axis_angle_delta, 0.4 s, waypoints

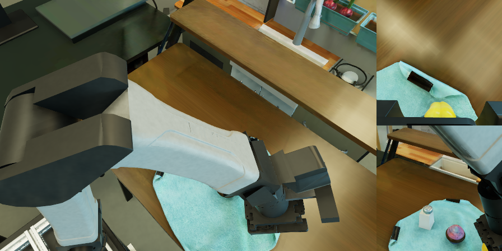R 282 -190 35, 29 -31 -91, -70 -71 2, 38. Camera 68 -212 619, 37 41 -83, 74 -67 0

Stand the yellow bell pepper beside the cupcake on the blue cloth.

position: 0.2 0.8 0.2; rotation: 0.18 -0.23 0.96 2.0; gripper: 0.0
